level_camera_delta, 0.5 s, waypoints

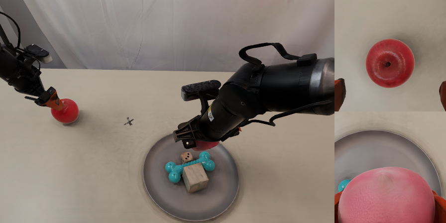R 90 375 286, -11 93 34, 95 0 31, 77. L -342 380 428, 21 94 27, 79 0 -61, 99. Camera 499, 1 71 70, 100 -2 0

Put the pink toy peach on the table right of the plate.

R485525644505484502459 L500500500500500500501
